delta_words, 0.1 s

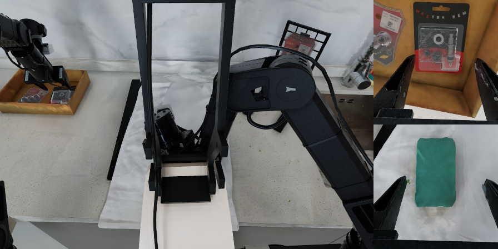R -54 524 399, -26 60 76, 95 1 32, 88. L -421 518 601, -6 94 34, 99 0 16, 69. Camera 579, 2 76 65, 100 -2 0

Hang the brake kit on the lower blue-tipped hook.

R left 5 down 8 near 3 ccw 1 close 1 L left 1 down 10 tipaway 0 close 2
